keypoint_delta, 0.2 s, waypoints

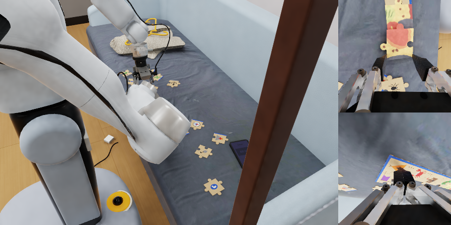R -15 812 828, 30 88 37, -78 1 63, 0. L -122 798 1085, 8 97 -25, -95 0 -32, 50. Camera 823, -1 64 77, 100 1 0

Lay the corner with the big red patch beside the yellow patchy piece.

R500500500 L495504506510500502490500496
